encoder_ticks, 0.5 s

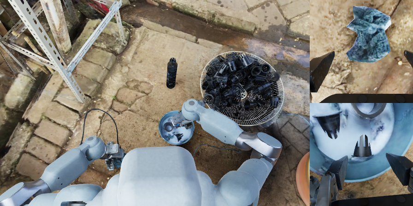R joints -25 55 -40 84 -33 -24 -63, 439 -153 107, 13 4 -99, 92 37 14, 62. L joints 58 -32 19 -105 15 35 50, 252 227 101, 1 -18 -98, -100 -4 -1, 101. Camera -4 2 1545, 36 0 -93, -4 -100 -2
1760,2669,1594,3000,1678,1779,1333,62,2706,1678,2269,850,2220,2441,2611,101

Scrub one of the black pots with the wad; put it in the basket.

1727,2738,1595,2862,1679,1800,1408,62,2711,1570,2294,991,2271,2392,2573,101
